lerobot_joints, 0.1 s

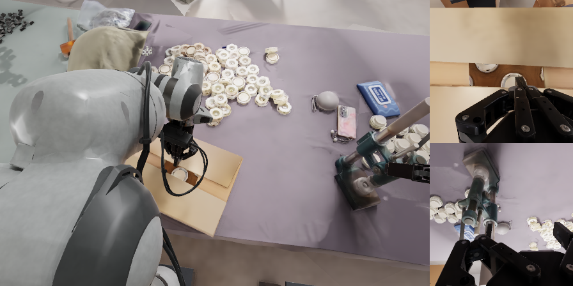R joints -5 -63 -7 -161 -3 125 -7, 341 -316 384, 44 -1 -90, 2 100 0, 87. L joints -6 8 3 -130 6 106 11, 387 246 148, -50 14 -86, 29 96 -2, 0. Camera 127 85 848, 45 5 -89, 12 -99 0
{"right_j1.pos": -5.0, "right_j2.pos": -62.6, "right_j3.pos": -7.2, "right_j4.pos": -161.4, "right_j5.pos": -3.2, "right_j6.pos": 124.7, "right_j7.pos": -6.6, "right_grip.pos": 99, "left_j1.pos": -6.2, "left_j2.pos": 7.7, "left_j3.pos": 2.5, "left_j4.pos": -129.6, "left_j5.pos": 5.6, "left_j6.pos": 106.3, "left_j7.pos": 11.3, "left_grip.pos": 0}

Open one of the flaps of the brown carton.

{"right_j1.pos": -5.0, "right_j2.pos": -62.6, "right_j3.pos": -7.2, "right_j4.pos": -161.4, "right_j5.pos": -3.2, "right_j6.pos": 124.7, "right_j7.pos": -6.6, "right_grip.pos": 99, "left_j1.pos": -5.9, "left_j2.pos": 9.1, "left_j3.pos": 2.7, "left_j4.pos": -133.2, "left_j5.pos": 6.0, "left_j6.pos": 110.8, "left_j7.pos": 10.5, "left_grip.pos": 0}
